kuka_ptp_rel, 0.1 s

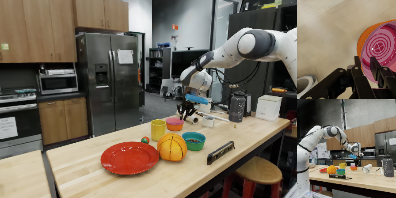R joints -22 37 5 -91 17 131 1, 694 -165 63, 14 23 -96, 48 84 27, 22. Camera -27 660 459, 77 -59 -24, -60 -80 0

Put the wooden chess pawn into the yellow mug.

GRIP(21.9)
